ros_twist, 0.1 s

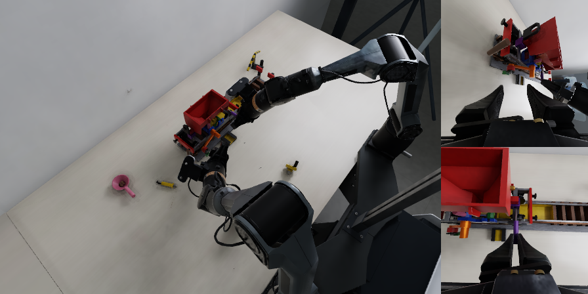R 410 -49 90, 48 -1 -88, -1 -100 0, 9. L 375 122 82, 55 -62 -56, 7 -64 77, 47. Camera 103 413 797, 34 -40 -85, -76 -65 0

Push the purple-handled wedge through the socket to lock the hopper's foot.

right_twist: {linear: {x: 0.008, y: 0.004, z: 0.004}, angular: {x: -0.04, y: -0.02, z: 0.01}}
right_gripper: {position: 0.000}
left_twist: {linear: {x: 0.000, y: 0.000, z: 0.000}, angular: {x: 0.00, y: 0.00, z: 0.00}}
left_gripper: {position: 0.047}
